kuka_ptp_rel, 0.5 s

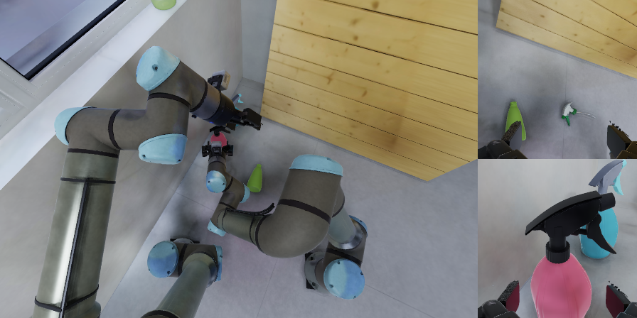R joints -19 -125 -113 7 42 -133, 525 197 117, 84 16 -51, 14 -99 -7, 87. L joints -89 -70 -94 -91 60 -171, 391 42 472, 22 -51 -83, -25 -85 45, 87. Camera 59 15 965, 41 7 -91, 9 -99 -4

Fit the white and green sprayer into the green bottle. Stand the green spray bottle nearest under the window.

R: PTP_REL {A1 -1.07, A2 10.72, A3 -4.57, A4 -16.86, A5 9.41, A6 25.99}
R: GRIP(87.6)
L: GRIP(87.4)
